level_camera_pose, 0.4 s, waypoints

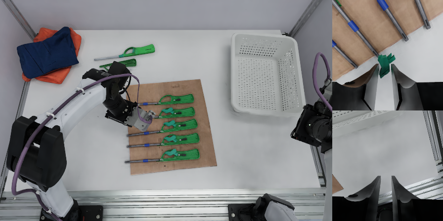R 407 685 221, 19 87 45, 92 0 -39, 20. L -144 806 315, 32 94 -14, -49 3 -87, 16. Camera 870, 1 92 39, 100 -1 0
R602671305519587545592500461020 L464701329532594486451503413016

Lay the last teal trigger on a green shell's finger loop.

R602671305519587545592499461018 L494698349537593502507499400000
